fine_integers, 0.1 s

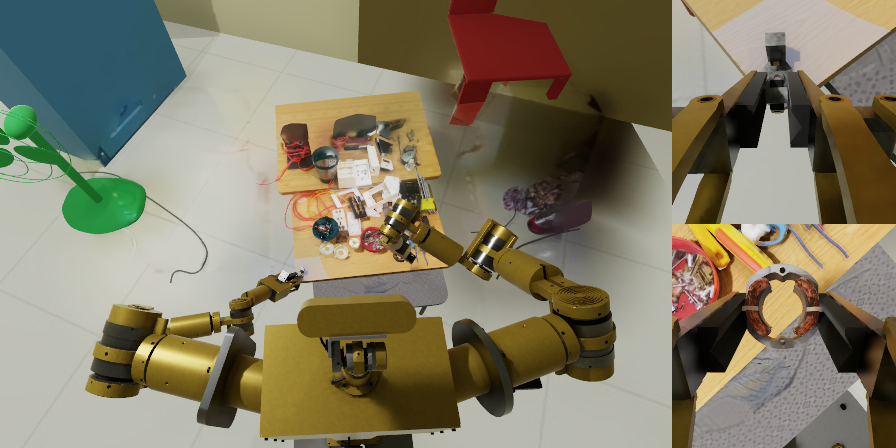R 436 -204 129, 26 -22 -94, -64 -77 0, 46. L 408 181 24, 51 -35 -78, -56 -83 0, 14. Camera -156 23 1404, 50 0 -87, -4 -100 -2
43553,-20391,12875,28006,-10189,4993,4644,40846,18135,2418,26684,-8257,9343,1429

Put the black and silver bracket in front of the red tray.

43617,-20055,12847,28094,-10171,4991,3595,40846,18135,2418,26684,-8257,9343,687
